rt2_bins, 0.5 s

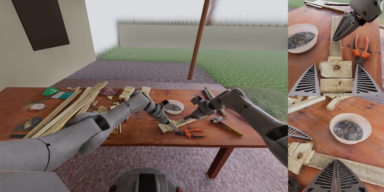R 431 -284 36, 45 36 -81, 63 -78 0, 0. L 379 -171 33, 28 -61 -74, -91 -41 0, 119. Base. Camera -236 24 615, 86 0 -51, 1 -100 1

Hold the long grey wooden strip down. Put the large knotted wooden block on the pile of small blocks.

0 128 128 128 128 128 128 255 129 129 128 128 128 128 90 128 128 128
